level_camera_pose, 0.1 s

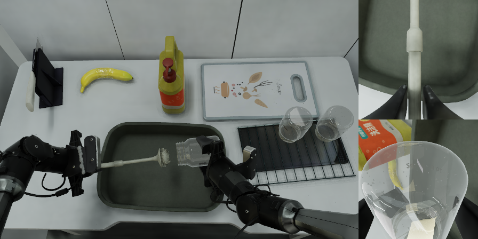R 24 734 279, -46 51 73, 5 83 -56, 76. L -248 732 248, 35 91 19, 12 16 -98, 15. Camera 869, -4 89 46, 100 5 0
R506684320454551573505583444076 L438683312535591519512516402015

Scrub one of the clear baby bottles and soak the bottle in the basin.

R506683320454551573505583445055 L438683312535591520512516402000
